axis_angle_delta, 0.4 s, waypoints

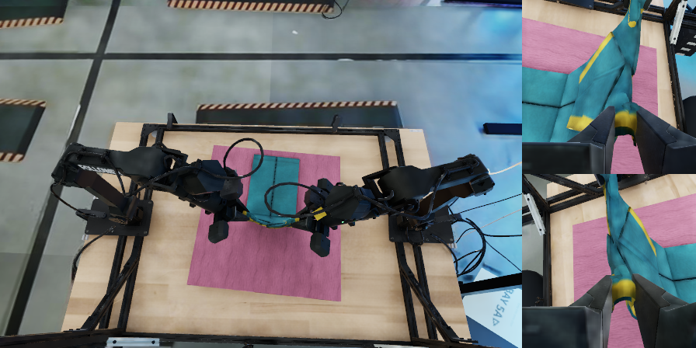R -97 -55 338, -2 72 -69, 96 -19 -22, 12. L -82 66 337, -14 -70 -70, -98 -2 21, 12. Camera -304 27 1034, 43 0 -90, 2 -100 0

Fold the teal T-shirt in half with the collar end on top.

right position: 2.1 -0.2 1.1; rotation: 0.56 0.82 -0.09 0.6; gripper: 0.0
left position: 2.1 -0.2 1.0; rotation: -0.49 0.74 -0.46 1.0; gripper: 0.0
